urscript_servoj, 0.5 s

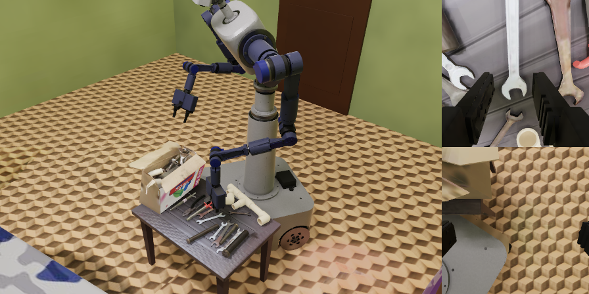R joints -87 78 83 -136 15 77 -18, 377 -233 290, 38 24 -89, 53 -85 0, 82. L joints 64 104 -76 -77 17 72 -24, 313 299 64, 0 -1 -100, 12 -99 1, 26. Base. Head 0 75. Camera 679 1683 1408, -23 -79 -56, -96 27 0
servoj([-1.5246, 1.3651, 1.4414, -2.3683, 0.2533, 1.3424, -0.3122]) # right
rq_move(0) # right
servoj([1.1199, 1.8235, -1.3345, -1.3356, 0.2889, 1.2538, -0.4150]) # left
rq_move(174) # left
set_base([0.000, 0.000, 0.0000])
set_head([0.0000, 1.3080])

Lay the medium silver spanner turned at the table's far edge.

servoj([1.0884, 1.8225, -1.3458, -1.2454, 0.2884, 1.2027, -0.4460]) # left
rq_move(176) # left
set_base([0.000, 0.000, 0.0004])
set_head([0.0000, 1.3057])
